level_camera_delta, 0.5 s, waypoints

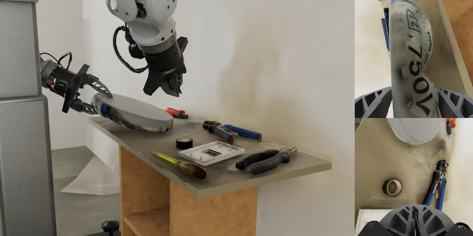R 3 108 818, 23 71 67, 50 -67 55, 0. L -204 170 1056, 88 47 0, -47 88 0, 43. Camera 247, 0 20 98, 100 0 0

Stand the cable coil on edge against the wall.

R500500500500500500500 L566429526498493530457
